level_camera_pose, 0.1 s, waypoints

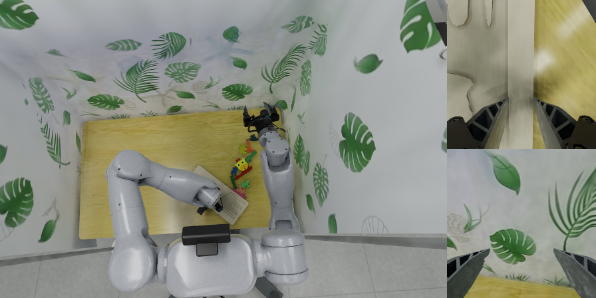R 120 876 501, -21 28 94, 98 3 21, 78. L -87 1173 140, -3 100 -2, -60 -3 -80, 30. Camera 1191, -1 94 33, 100 1 0
R530719375479528594598503521078 L478793285497600498440497420030

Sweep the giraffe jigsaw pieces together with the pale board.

L493793283499600496462496408000
